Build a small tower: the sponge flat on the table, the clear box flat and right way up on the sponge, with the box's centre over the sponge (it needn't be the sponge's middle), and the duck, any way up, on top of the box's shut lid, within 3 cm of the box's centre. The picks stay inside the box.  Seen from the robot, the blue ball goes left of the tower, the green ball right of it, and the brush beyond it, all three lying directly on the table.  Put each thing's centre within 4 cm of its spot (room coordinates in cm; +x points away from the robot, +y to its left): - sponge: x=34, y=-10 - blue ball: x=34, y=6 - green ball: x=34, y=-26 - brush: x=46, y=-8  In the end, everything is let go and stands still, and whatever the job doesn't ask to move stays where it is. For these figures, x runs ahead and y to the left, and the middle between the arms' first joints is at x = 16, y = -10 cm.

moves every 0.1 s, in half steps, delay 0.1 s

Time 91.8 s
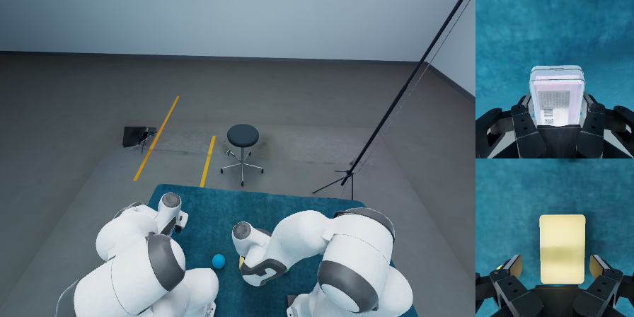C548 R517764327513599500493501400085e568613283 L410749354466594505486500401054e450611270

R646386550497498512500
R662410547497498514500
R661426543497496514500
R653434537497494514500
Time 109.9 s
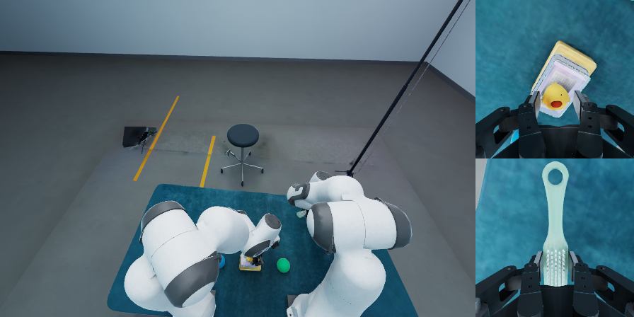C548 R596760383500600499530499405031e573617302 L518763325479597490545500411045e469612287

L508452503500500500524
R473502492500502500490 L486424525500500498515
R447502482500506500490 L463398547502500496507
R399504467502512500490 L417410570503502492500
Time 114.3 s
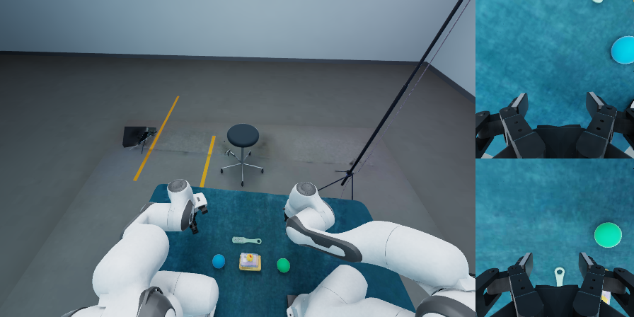C548 R562736351499600500492500400058e610618256 L448736355500600500545500411072e448616250

R509508479
R507506481
R501502488
R497498492
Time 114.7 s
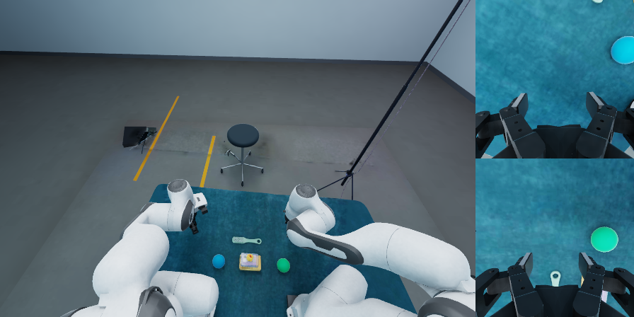C548 R563737349500600499494499400058e611619255 L448736354501600500546500411072e448616250

R496498498
hold
hold
hold
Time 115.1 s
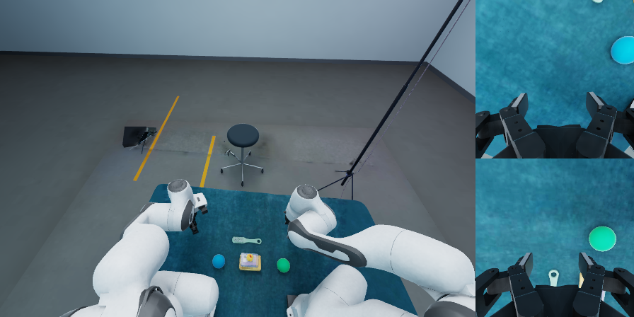C548 R563737348499600500495499400058e613620254 L448737354501600500546500411072e448616251

hold
hold
hold
hold
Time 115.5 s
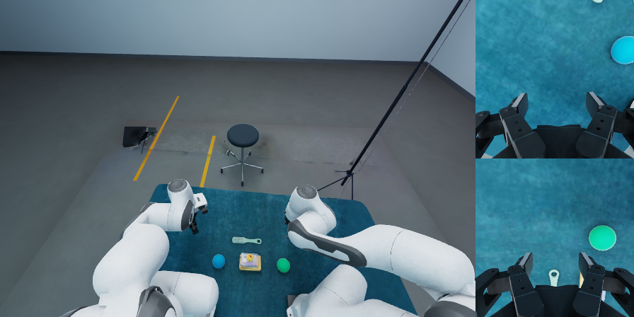C548 R563737348499600499494499400058e613620254 L448737354501600500546500411072e448616251

hold
hold
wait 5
R500498504
R500498504
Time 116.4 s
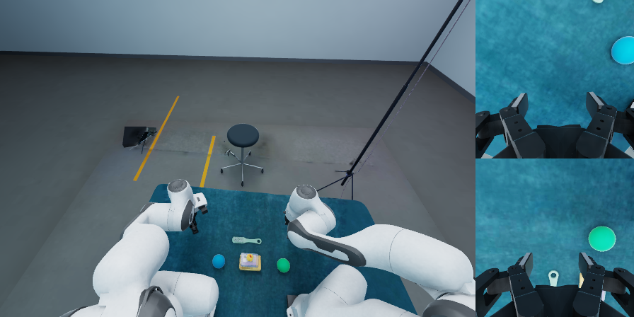C548 R563737348500600499494499400058e612620255 L448736355501600500546500411072e448616251

hold
hold
hold
hold
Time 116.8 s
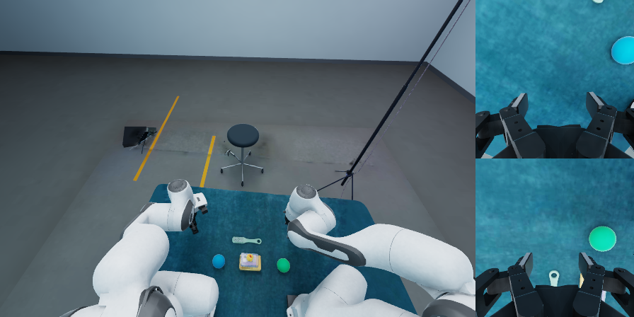C548 R563737348500600499494499400058e612620255 L448736355501600500546500411072e448616251

done
